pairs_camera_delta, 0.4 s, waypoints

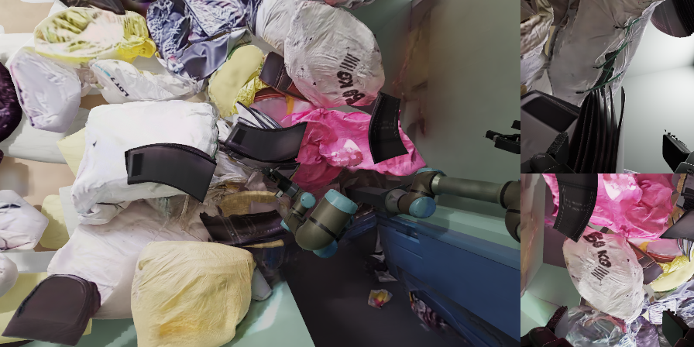R 709 -133 721, -24 -48 84, -94 32 -8, 88. L 21 -27 1348, -79 -61 -6, 18 -15 -97, 87. Camera 1496, 10 4 -99

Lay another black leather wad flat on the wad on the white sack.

L: position x=+35 y=-11 z=+35 rotation rx=+3.1 ry=+6.0 rz=+6.5 grip=+1
